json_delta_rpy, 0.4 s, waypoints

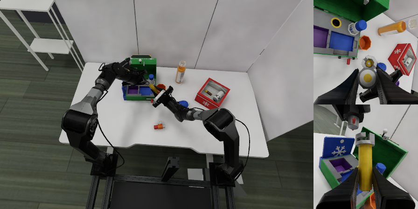R 395 81 157, 69 71 -11, 70 -62 37, 21. L 388 147 236, 38 -47 -79, 21 -79 57, 26. Camera -136 40 961, 48 2 -88, 8 -100 2

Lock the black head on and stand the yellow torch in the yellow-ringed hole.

{"right": {"position": {"x": 0.8, "y": -0.2, "z": -0.5}, "rotation": {"roll": 0.1, "pitch": 0.0, "yaw": -0.6}, "grip": 0.00}, "left": {"position": {"x": 1.6, "y": -1.3, "z": 4.2}, "rotation": {"roll": -0.5, "pitch": -1.0, "yaw": 2.5}, "grip": 0.00}}
